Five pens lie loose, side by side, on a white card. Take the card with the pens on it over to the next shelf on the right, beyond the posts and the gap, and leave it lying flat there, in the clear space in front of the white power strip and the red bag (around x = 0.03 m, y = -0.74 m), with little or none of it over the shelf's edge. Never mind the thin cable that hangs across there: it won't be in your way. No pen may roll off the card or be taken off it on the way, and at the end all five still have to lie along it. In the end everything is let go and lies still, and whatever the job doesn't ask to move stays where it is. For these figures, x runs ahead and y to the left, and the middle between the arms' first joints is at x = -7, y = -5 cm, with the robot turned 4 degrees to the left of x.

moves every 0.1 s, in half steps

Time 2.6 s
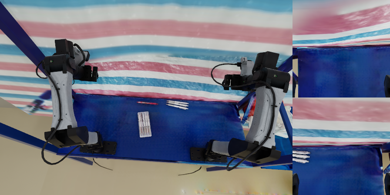C561 R607651350505587550600499493098 L430653363505588547600498493098

R484506496
R469512491502498500500
R443516485504492499500
R423512482510490498500
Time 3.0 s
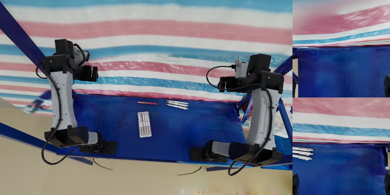C561 R601654349502587549600499498098 L430653363505588547600498493098

R406514478512490499500
R399522476513490501500
R395530475511494501500
R394534473511496501500
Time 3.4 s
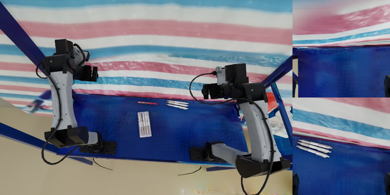C561 R584658346496584554599498510098 L430653363505588547600498493098

R398538472513502501500
R404538470513506503500
R404548470513512501500
R403554475512514499500
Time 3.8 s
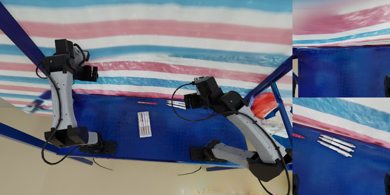C561 R560668339490582556598497521098 L430653363505588547600498493098

R402562471516516500500
R401564467519518501500
R404568460521518503500
R404568460524520506500
